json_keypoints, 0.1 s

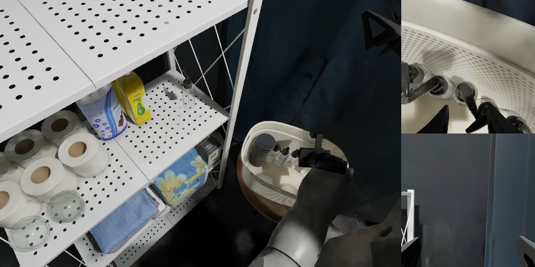R 457 -236 340, 92 2 38, 0 -100 4, 89. L 371 -166 -161, 47 -46 -75, -69 -72 0, 35. Camera 340 400 610, 40 -35 -85, -66 -76 1
{"right": {"points": [346.4, -238.0, 294.0, 457.2, -181.5, 337.8, 457.1, -290.5, 342.6]}, "left": {"points": [314.0, -111.4, -70.8, 351.9, -186.1, -161.1, 389.9, -146.1, -161.3]}}

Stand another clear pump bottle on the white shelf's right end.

{"right": {"points": [346.4, -238.2, 294.0, 457.2, -181.7, 337.7, 457.2, -290.8, 342.5]}, "left": {"points": [324.3, -119.3, -85.4, 363.7, -192.6, -175.7, 399.5, -154.6, -175.8]}}
